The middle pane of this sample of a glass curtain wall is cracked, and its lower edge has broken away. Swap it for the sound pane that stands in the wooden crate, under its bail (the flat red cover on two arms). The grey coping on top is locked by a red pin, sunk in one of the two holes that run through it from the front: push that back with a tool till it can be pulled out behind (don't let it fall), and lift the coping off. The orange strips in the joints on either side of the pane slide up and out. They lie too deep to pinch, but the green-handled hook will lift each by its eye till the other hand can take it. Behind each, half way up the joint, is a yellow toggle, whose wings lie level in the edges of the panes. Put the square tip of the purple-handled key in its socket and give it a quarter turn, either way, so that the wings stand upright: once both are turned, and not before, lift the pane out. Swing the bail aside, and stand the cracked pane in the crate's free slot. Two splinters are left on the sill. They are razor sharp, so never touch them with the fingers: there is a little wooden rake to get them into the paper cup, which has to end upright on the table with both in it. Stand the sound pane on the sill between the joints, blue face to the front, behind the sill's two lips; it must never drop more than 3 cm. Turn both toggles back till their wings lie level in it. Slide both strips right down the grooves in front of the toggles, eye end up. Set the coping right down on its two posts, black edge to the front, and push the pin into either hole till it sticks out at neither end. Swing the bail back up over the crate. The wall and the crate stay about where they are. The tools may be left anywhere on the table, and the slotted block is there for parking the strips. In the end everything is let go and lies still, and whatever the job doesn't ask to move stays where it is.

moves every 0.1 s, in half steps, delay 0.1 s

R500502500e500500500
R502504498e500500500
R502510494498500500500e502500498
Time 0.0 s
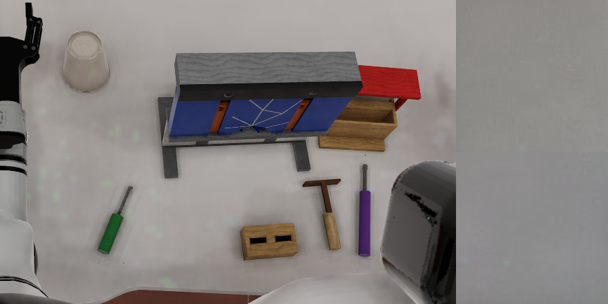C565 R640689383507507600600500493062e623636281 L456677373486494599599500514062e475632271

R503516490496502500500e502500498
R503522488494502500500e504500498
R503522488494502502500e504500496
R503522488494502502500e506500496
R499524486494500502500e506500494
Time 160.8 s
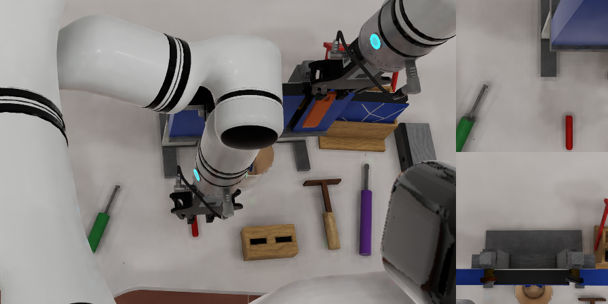C565 R556647338498598519599500513018e612563322 L526698310500600500599500512018e476591310

R499478512 L505522482
R500482510 L505516488
R500486510502500500490 L505514490
R500486508 L506512492e497530486
R498486508504500500490 L503512490e495534484
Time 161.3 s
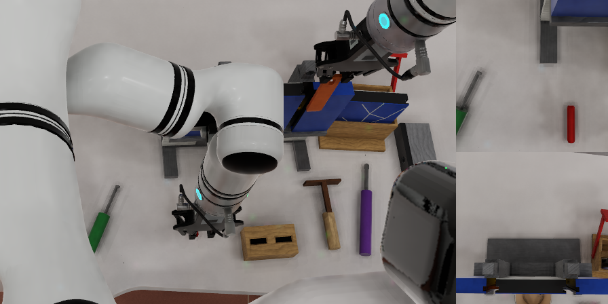C565 R556643340498598520599499513018e612560321 L527702307500600500599500512018e477597308

R498486508 L501514486
R498488508 L501512488
R500492506 L502508494
R500496502 L500502498
L500500500e496510494
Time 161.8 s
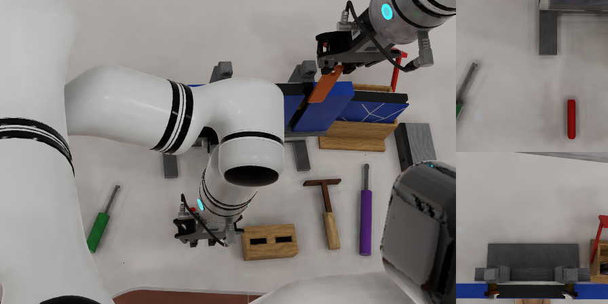C565 R556642341498598521599499513018e612559321 L528704305500600500599500512018e477601307

Le496510494
L498500496
hold
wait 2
R499500512
R497502520500502502490
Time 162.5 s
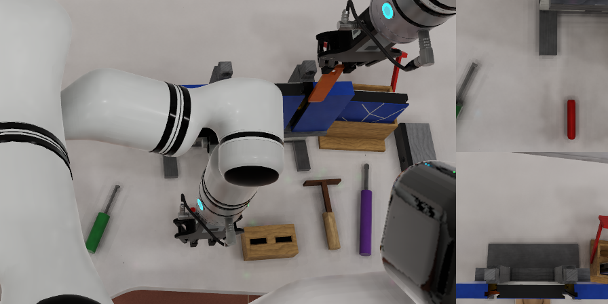C565 R556641342498598521599499513018e612559321 L527704305500600500599500512018e477602306

R499502516
R501508512
R498512510
R500512508
R500512504
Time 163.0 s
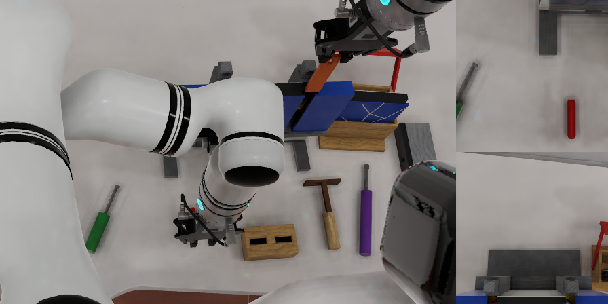C565 R555642345497598521599500512018e612561321 L527704305500600500599500512018e477602306

R500514502
R500516500
R500514500
R502510498
R500506498
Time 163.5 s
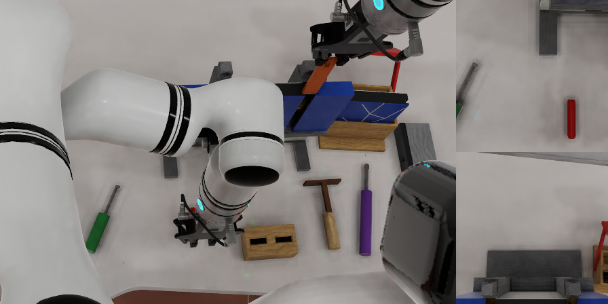C565 R555645346497598522599500512018e612562322 L527704305500600500599500512018e477602306

hold
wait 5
R502518500
R502534500
R500548498
R498556498
